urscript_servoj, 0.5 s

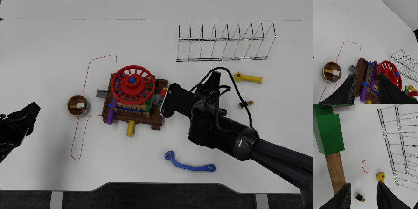R joints 45 95 -58 -50 48 10, 332 -120 158, 63 -12 -77, 71 -30 63, 30. L joints 27 40 -24 -66 44 35, 247 278 250, 85 -26 -45, 10 -77 63, 26. Camera -7 -10 853, 42 1 -91, 2 -100 -1
servoj([0.7837, 1.6583, -1.0109, -0.8700, 0.8345, 0.1707]) # right
rq_move(180) # right
servoj([0.4634, 0.7054, -0.4169, -1.1503, 0.7734, 0.6152]) # left
rq_move(190) # left

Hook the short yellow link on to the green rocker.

servoj([0.4785, 1.7895, -1.3045, -0.4688, 0.8264, -0.2443]) # right
rq_move(177) # right
servoj([0.4690, 0.7066, -0.4169, -1.1539, 0.7814, 0.6198]) # left
rq_move(192) # left
